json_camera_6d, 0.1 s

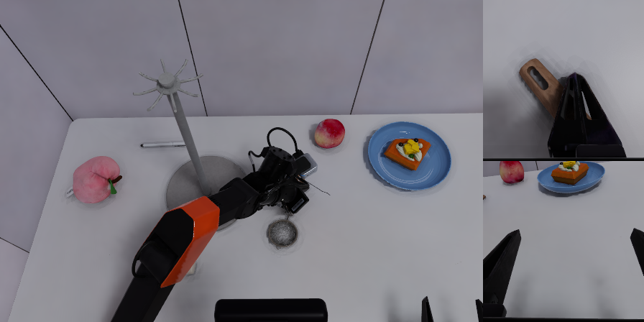R 391 265 713, 6 -84 54, 100 7 0, 93. L 159 67 951, 67 2 75, 50 73 -46, 0. Camera 883, -8 -49 -87
{"right": {"position": [0.391, 0.265, 0.713], "rotation": [0.036, -0.539, -0.842, 0.997, 0.073, -0.003], "gripper": 0.093}, "left": {"position": [0.159, 0.067, 0.951], "rotation": [0.555, -0.679, -0.481, 0.499, 0.734, -0.461], "gripper": 0.000}}

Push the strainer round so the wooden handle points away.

{"right": {"position": [0.391, 0.265, 0.713], "rotation": [0.036, -0.539, -0.842, 0.997, 0.073, -0.003], "gripper": 0.093}, "left": {"position": [0.143, 0.063, 0.957], "rotation": [0.561, -0.676, -0.477, 0.495, 0.736, -0.462], "gripper": 0.000}}
